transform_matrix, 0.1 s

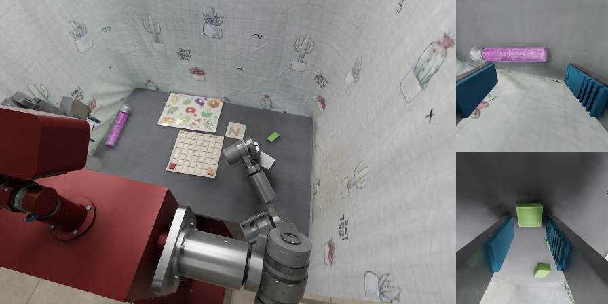R 446 -297 22, 31 -15 -94, 42 91 0, 35. L 374 395 150, 33 1 -94, -94 -3 -33, 74. Camera -36 -268 910, 49 11 -86, 22 -97 0
right matrix: -0.854 0.416 0.313 0.446 0.389 0.909 -0.147 -0.297 -0.346 -0.003 -0.938 0.022; gripper: 0.035
left matrix: 0.027 -0.943 0.331 0.374 -1.000 -0.025 0.008 0.395 0.001 -0.331 -0.944 0.150; gripper: 0.074

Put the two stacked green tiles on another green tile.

right matrix: -0.854 0.416 0.313 0.446 0.389 0.909 -0.148 -0.297 -0.346 -0.004 -0.938 0.022
left matrix: 0.027 -0.944 0.329 0.373 -1.000 -0.026 0.007 0.394 0.002 -0.329 -0.944 0.148
